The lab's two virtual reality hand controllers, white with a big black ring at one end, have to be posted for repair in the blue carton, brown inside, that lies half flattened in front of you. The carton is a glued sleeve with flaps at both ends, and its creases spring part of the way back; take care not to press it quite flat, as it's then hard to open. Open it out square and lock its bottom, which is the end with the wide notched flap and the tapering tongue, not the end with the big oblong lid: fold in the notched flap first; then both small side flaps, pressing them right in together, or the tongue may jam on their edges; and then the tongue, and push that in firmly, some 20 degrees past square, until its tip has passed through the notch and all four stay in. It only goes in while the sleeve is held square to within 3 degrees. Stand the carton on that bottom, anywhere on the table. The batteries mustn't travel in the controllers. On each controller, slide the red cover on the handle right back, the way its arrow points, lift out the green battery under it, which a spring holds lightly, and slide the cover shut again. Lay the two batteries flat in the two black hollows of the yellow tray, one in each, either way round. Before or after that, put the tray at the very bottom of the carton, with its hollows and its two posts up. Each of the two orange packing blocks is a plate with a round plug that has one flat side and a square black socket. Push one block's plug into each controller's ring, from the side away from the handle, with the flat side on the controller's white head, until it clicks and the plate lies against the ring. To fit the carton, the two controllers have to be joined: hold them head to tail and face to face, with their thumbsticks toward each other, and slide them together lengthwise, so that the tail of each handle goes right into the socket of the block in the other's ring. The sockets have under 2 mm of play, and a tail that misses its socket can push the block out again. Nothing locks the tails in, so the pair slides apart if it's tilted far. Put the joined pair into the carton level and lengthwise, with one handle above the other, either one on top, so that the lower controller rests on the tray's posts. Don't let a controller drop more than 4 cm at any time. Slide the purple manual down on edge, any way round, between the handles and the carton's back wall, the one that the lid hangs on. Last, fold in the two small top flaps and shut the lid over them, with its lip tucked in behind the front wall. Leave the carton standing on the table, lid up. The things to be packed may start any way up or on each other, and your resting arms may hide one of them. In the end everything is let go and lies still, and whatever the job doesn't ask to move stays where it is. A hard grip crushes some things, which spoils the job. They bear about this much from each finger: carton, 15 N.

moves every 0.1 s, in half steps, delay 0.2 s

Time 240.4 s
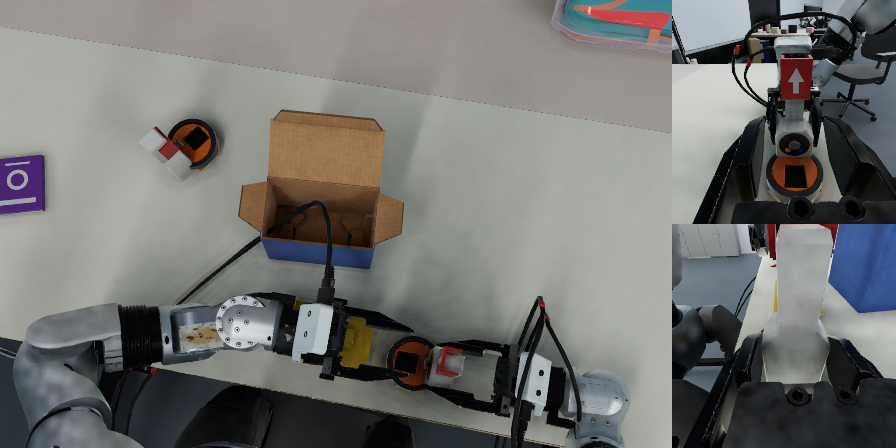C576 R527716261403516521521501598042e558681224 L519702264598501483483500402039e431689263

R502508493
R502508493
R502508493
R502508493
R502508493 L526484495498502499500
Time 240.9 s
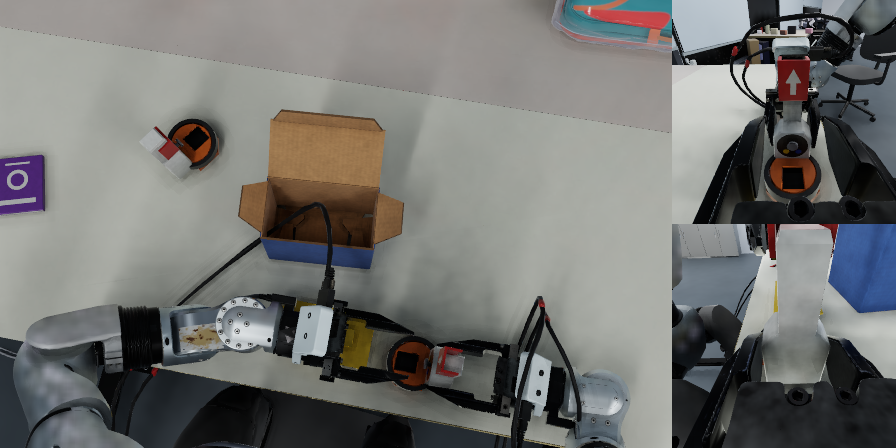C576 R527716261403516521521501598042e558681224 L519702263598501482482500402039e432690264

R502508493 L551470490
R502508493 L543476492
R502508493 L536492494
R502508493 L536502496
R502508493 L528502496498500501495
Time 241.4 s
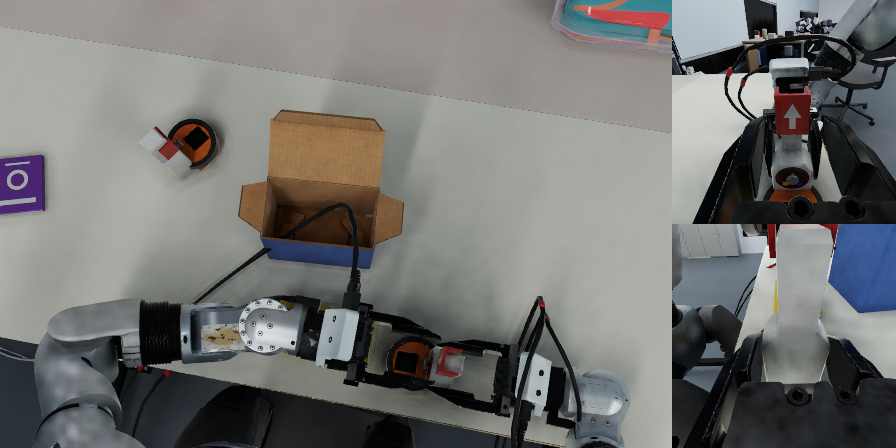C576 R527716261404516521521501598042e558681224 L526698262598500481481501402039e437690266

R502508493 L511508503499500502495
R502508493 L502506506499500502490
R502508493 L501504504501500502490
R502508493 L501502502501500502490
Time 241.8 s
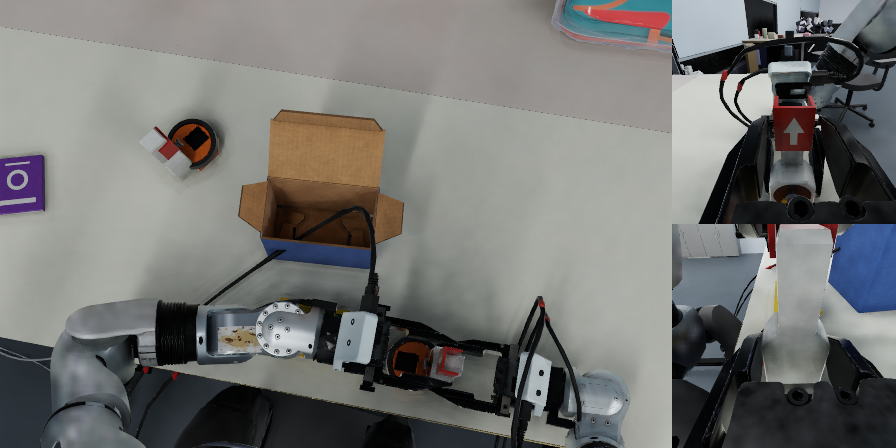C576 R527716261404516521521501598042e558681224 L530698261598500481481500402032e440691266

R502508493 L501500502501500502491
R502508493 L502500501500500500492
R502508493 L502500499498500501495
R502508493 L501502502500500500495
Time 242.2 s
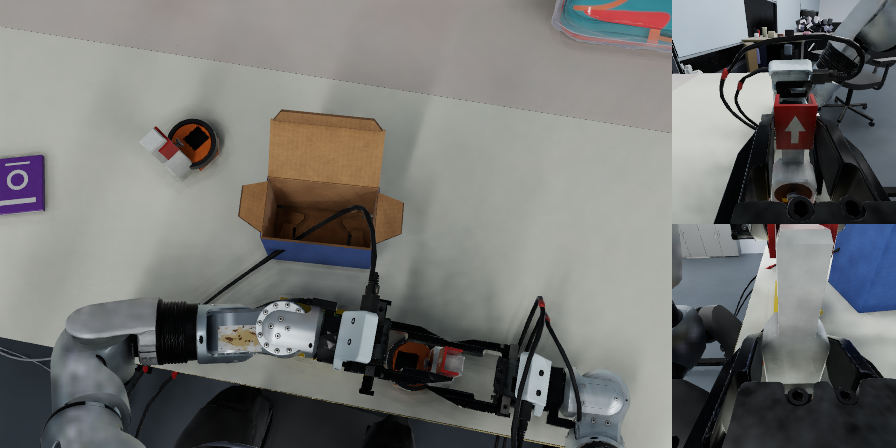C576 R527716261404516521521501598042e558681224 L530698261598500481481500402026e440691266

R502508493 L501528502501500502505
R502508493 L501554502
R502508493 L501564504
R500508494 L501558504
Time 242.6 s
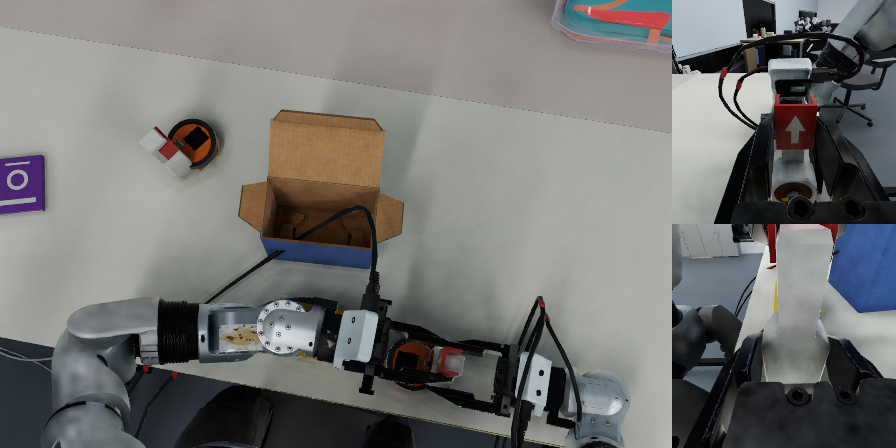C576 R527716261404516521521501598042e558681224 L530699261598499480480499402026e441692266

R500508494 L499534502
R500508494 L499518502
R500508494 L499512502
R500508494 L499512502
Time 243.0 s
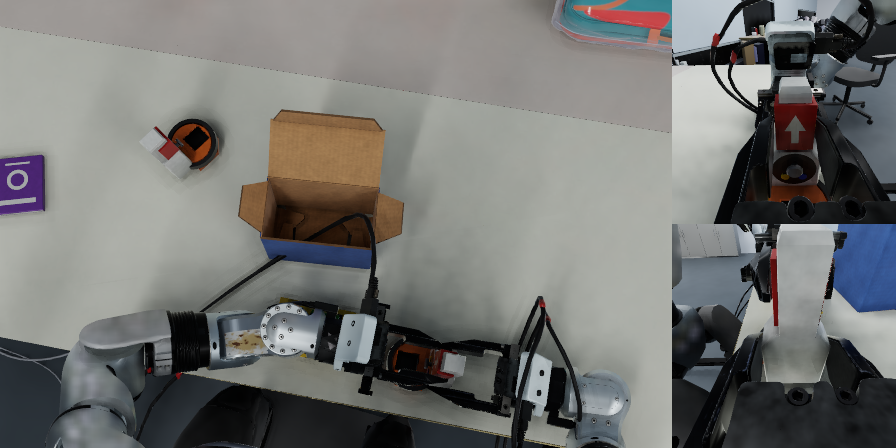C576 R528716261404516521521501598042e558681224 L530707261598499479479499402026e442695263

R500508494 L499512502501496502514
R500508494 L499512502499496502513
R500508494 L499506498499498502508
R500508494 L501496496
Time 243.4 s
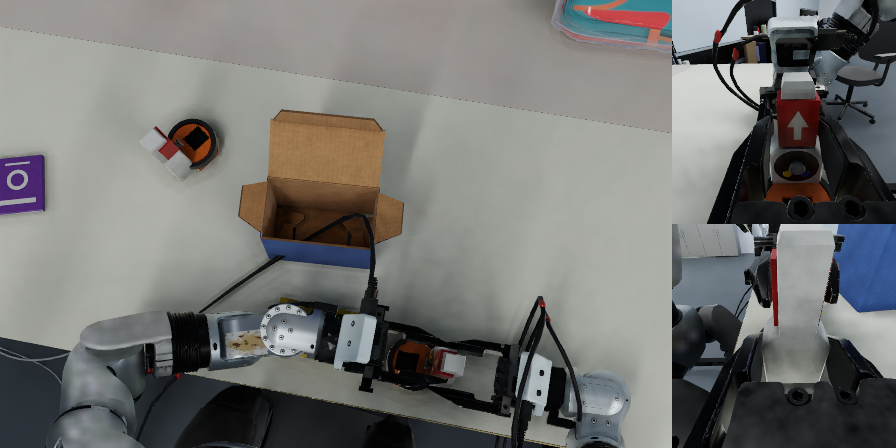C576 R528716261404516521521501598042e558681224 L530708262598500481481499402034e442695263

R500508494 L501494496
R500508494 L501496496
R500508494 L485494500
R500508494 L472492504
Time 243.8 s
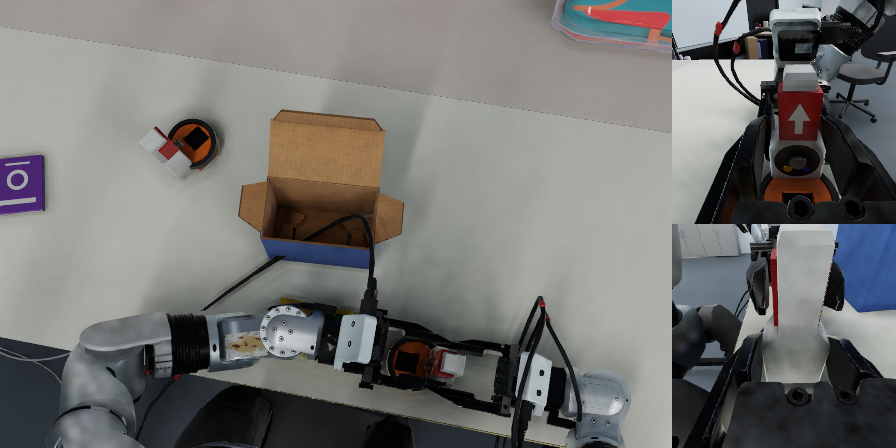C576 R528716261404516521521501598042e558681224 L530709262598501482482499402038e442695263

R500508494 L468490505
R500508494 L474488505
R500508494 L479488506
R500508494 L483490505e483500490
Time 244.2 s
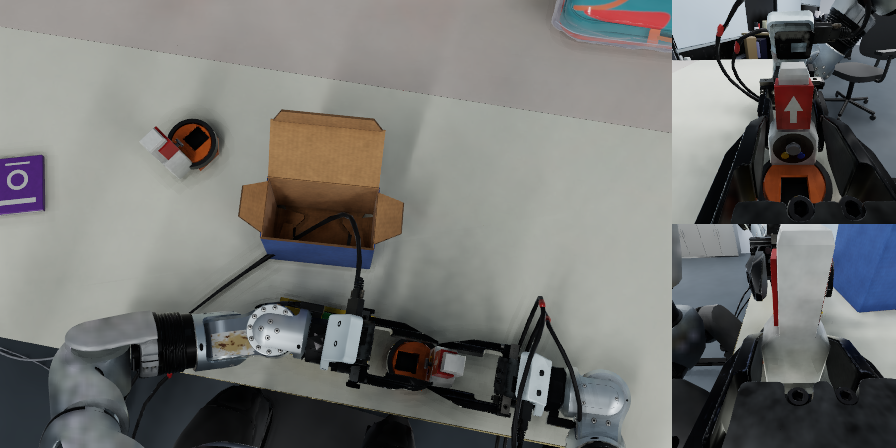C576 R528716261404516521521501598042e558681224 L526708262598501481481500402038e439694263

R500508494 L483492505e485500490
R500508494 L483494507
R500508494 L483494507
R500508494 L487494506
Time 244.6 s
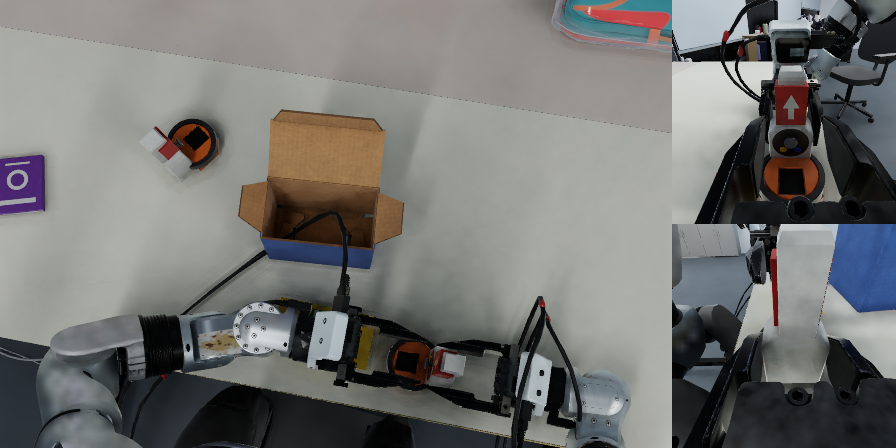C576 R528716261404516521521501598042e558681224 L522707262598500481481499402038e435693261

R500508494 L493494504
R500508494 L497496503
R500508494 L499498504
R500508494 L499498504
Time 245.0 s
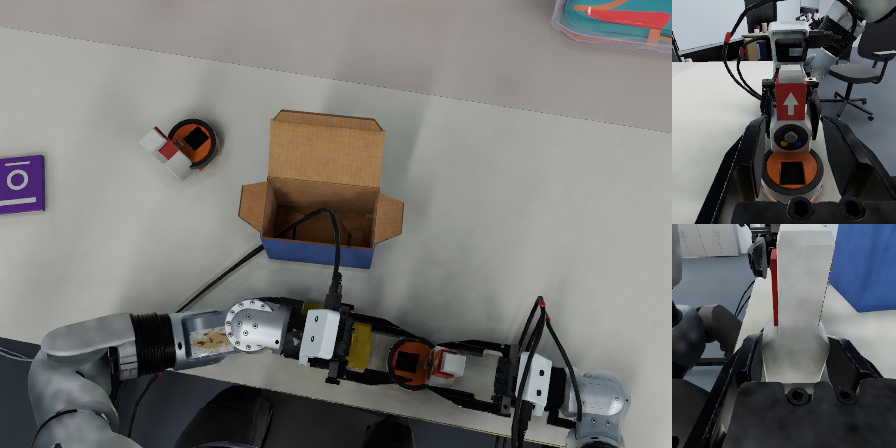C576 R528716261404516521521501598042e558681224 L521706263598501481481500402038e434693261

R500508494
R500508494
R500508494
R500508494
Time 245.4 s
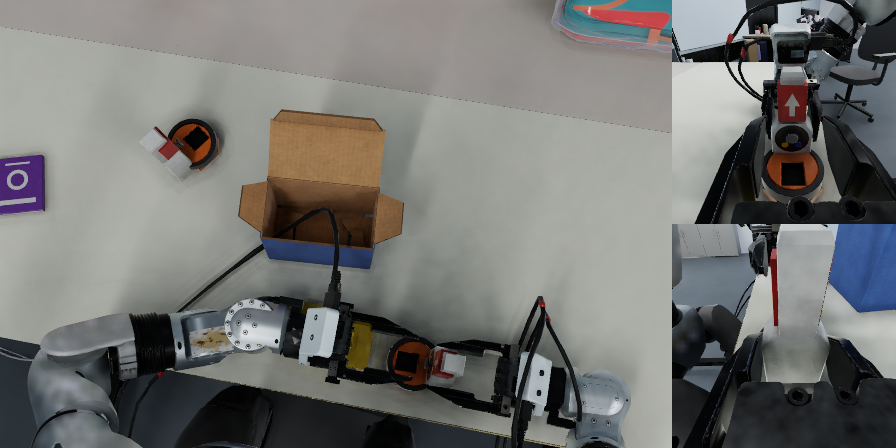C576 R528716261404516521521501598042e558681224 L520706263598500481481499402038e433692261

R500508494 L477498498507506504500
R500508494 L451494497515512508500
R500508494 L456488489522520513507
R500508494 L476480482527526515507
R500508494 L488484480530528519509
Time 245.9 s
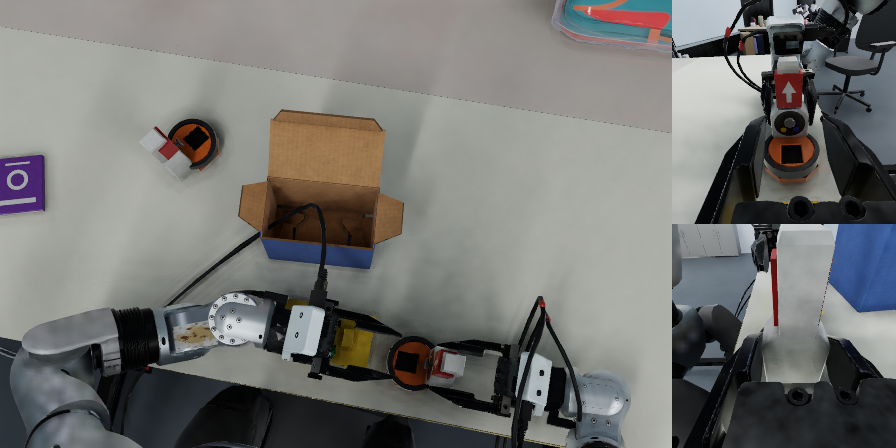C576 R528716261404516521521501598042e558681224 L515706263597506478477503403039e430689263

R500508494 L485494481533528522506
R500508494 L483500484533528522508
R500508494 L484500488533528522505
R500508494 L485500492534528524507
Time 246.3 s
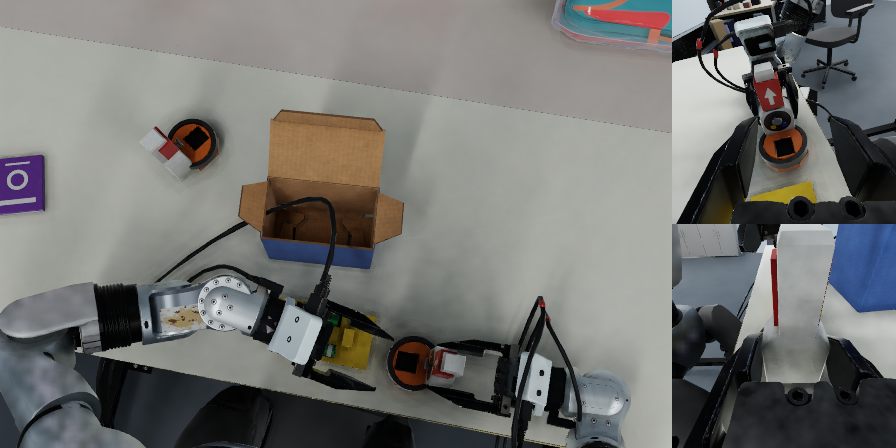C576 R528716261404516521521501598042e558681224 L511703261590523463458518411051e428681268

R500508494 L484502494534526524505
R500508494 L482504497534526524508
R500508494 L481504499534526524506
R500508494 L482504503534526524508
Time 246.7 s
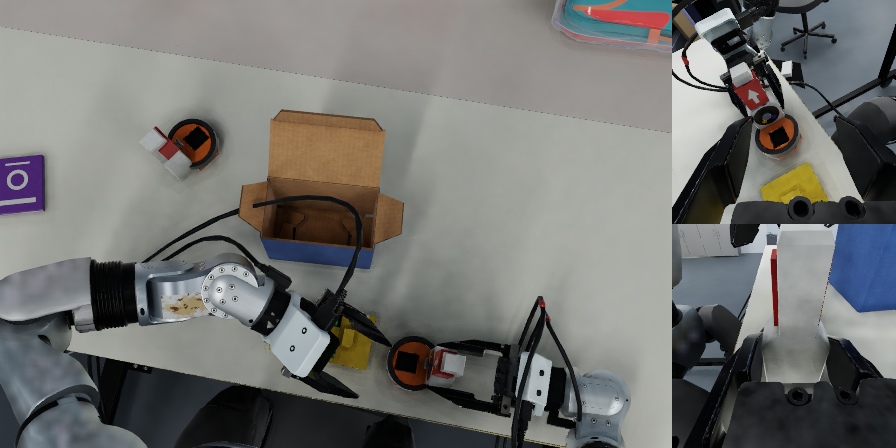C576 R528716261404516521521501598042e558681224 L509702259580539455443527422059e429674272

R500508494 L483506507534524524505
R500508494 L484508509533524522507
R500508494 L484508511533524522505
R500508494 L485508512535526521508
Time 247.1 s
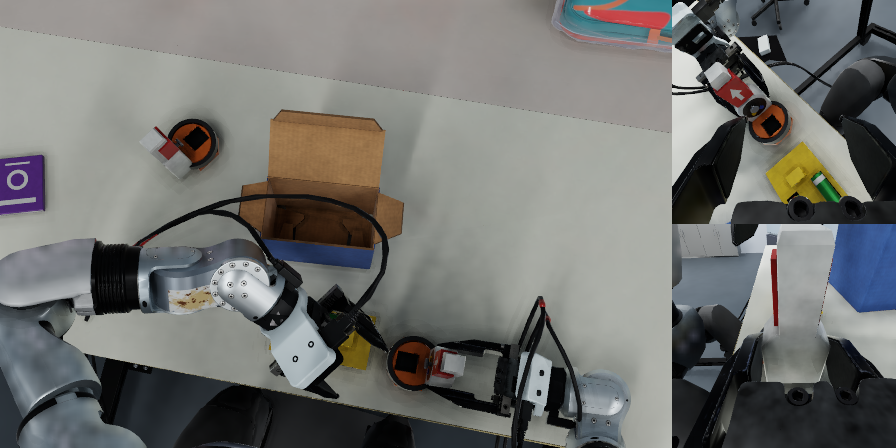C576 R528716261404516521521501598042e558681224 L505702259563560452425532442069e432668276

R500508494 L487506514535526521506
R500508494 L486508516535524521507
R500508494 L487508520535524521500
R500508494 L487508522535524521500
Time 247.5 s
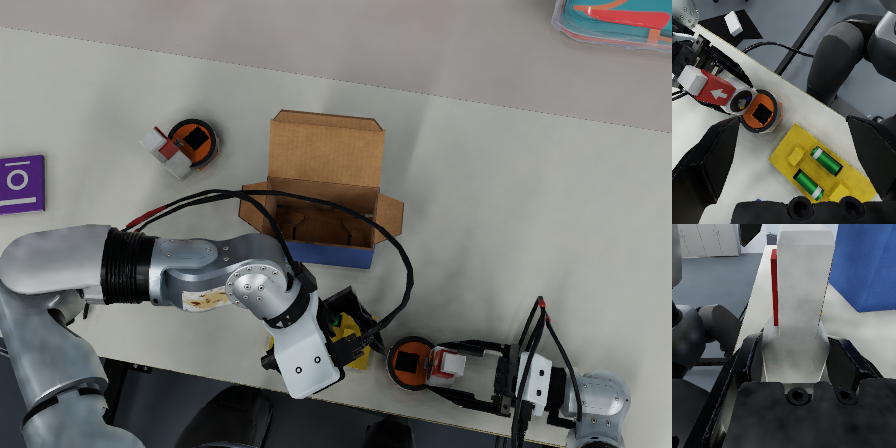C576 R528716261404516521521501598042e558681224 L503702260547576455413531462078e436663279

R500508494 L488508524535524521500
R500508494 L488510530537522523500
R500508494 L488510532537522521500
R500508494 L491510534537522521500e533488507
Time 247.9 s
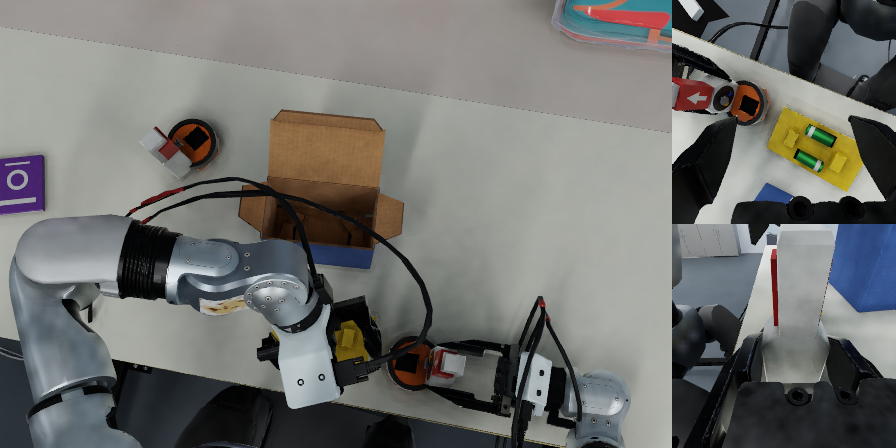C576 R528716261404516521521501598042e558681224 L500703262529589464404524484080e441659281

R500508494 L491512534537522521500e533486506
R500508494 L494510537536522519500
R500508494 L492510539534520518500
R500508494 L496508532527514513500
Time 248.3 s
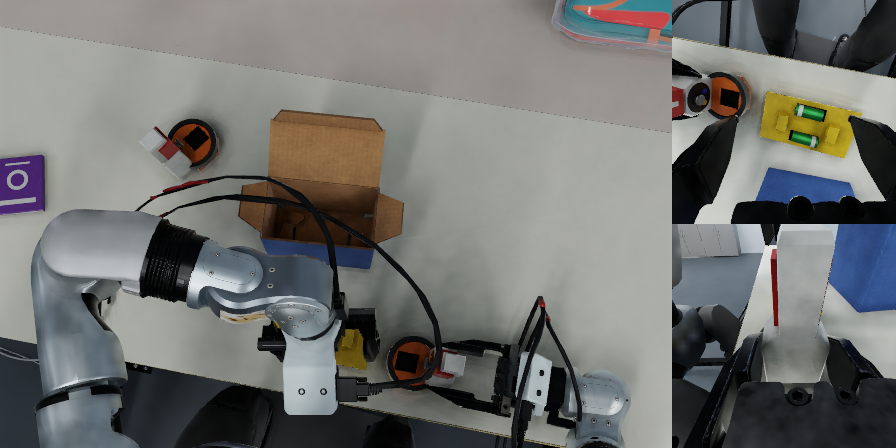C576 R528716261404516521521501598042e558681224 L498705265512597479401513504080e447657282

R500508494 L500506529521510509500
R500508494 L500504529519508507500
R500508494 L500504531521510507500e518472499
R500508494 L502504531521510509500e522468498
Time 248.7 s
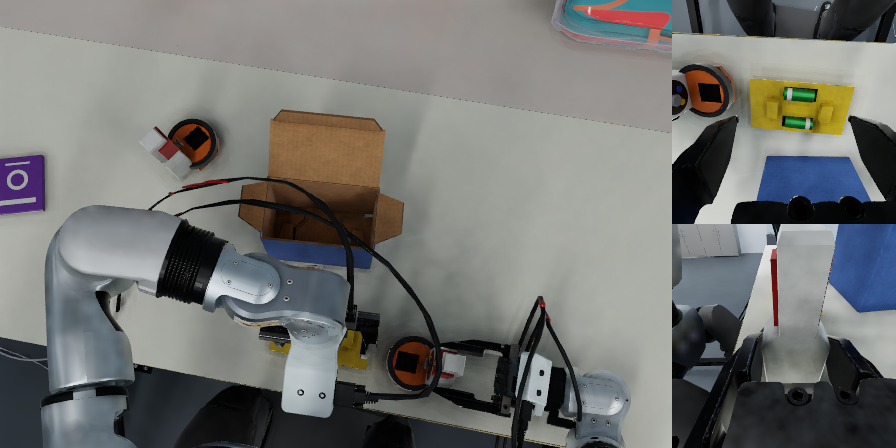C576 R528716261404516521521501598042e558681224 L496707267504599488401506514080e450655282

R500508494 L501506527517508508500
R500508494 L503504518509502504500
R500508494 L505498517508498498500
R500508494 L508496514508498498500
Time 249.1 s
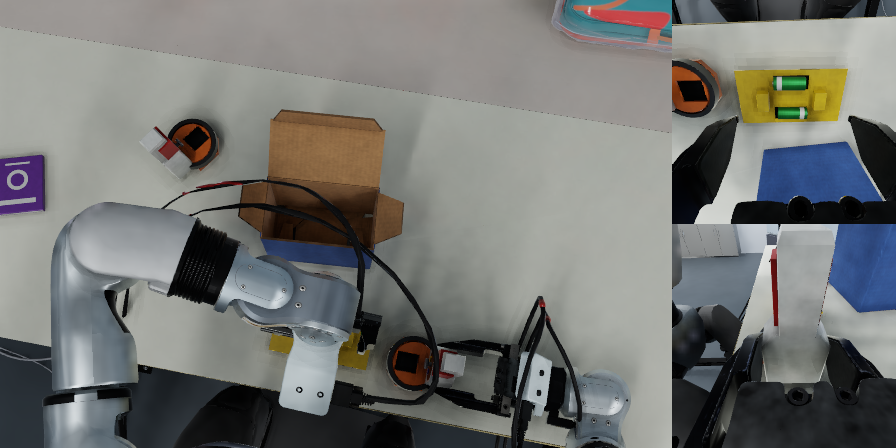C576 R528716261404516521521501598042e558681224 L495708270498600496402498521080e453652282

R500508494 L508496514507498496500
R500508494 L508496514505498496500
R500508494 L508494514505498496500
R500508494 L506494513
